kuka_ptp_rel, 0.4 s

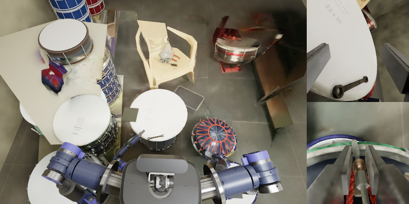R joints 99 -98 -20 -38 3 34 146, 300 -448 236, 19 9 -98, 38 91 16, 15. L joints 99 99 -75 -64 13 -19 -67, 414 156 542, 78 -57 -25, -6 -47 88, 59. Camera -119 16 2027, 49 3 -87, 4 -100 -1

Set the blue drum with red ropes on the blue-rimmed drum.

R: PTP_REL {A1 0.24, A2 1.52, A3 0.09, A4 4.95, A5 1.92, A6 -4.94, A7 -2.76}
R: GRIP(0.0)
L: PTP_REL {A1 -1.78, A2 0.73, A3 -9.12, A4 4.49, A5 -9.77, A6 -6.56, A7 -6.72}
L: GRIP(59.9)
